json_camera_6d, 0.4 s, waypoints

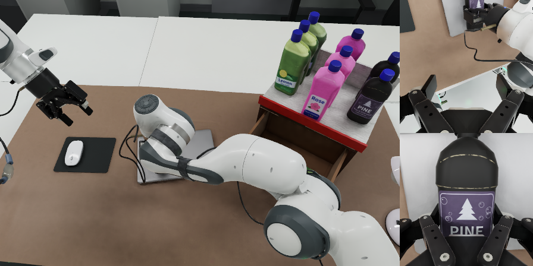R -140 78 1044, 1 46 89, 100 -8 3, 73. L -346 -39 803, 53 67 51, 83 -32 -45, 88. Camera 924, -1 -60 -80
{"right": {"position": [-0.140, 0.078, 1.044], "rotation": [-0.088, -0.886, 0.455, 0.996, -0.081, 0.034], "gripper": 0.073}, "left": {"position": [-0.346, -0.039, 0.803], "rotation": [0.143, -0.666, 0.732, 0.833, -0.319, -0.452], "gripper": 0.088}}

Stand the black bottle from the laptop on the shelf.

{"right": {"position": [-0.042, 0.006, 0.931], "rotation": [0.064, -0.983, 0.174, 0.959, 0.012, -0.283], "gripper": 0.052}, "left": {"position": [-0.346, -0.039, 0.803], "rotation": [0.143, -0.666, 0.732, 0.833, -0.319, -0.452], "gripper": 0.088}}
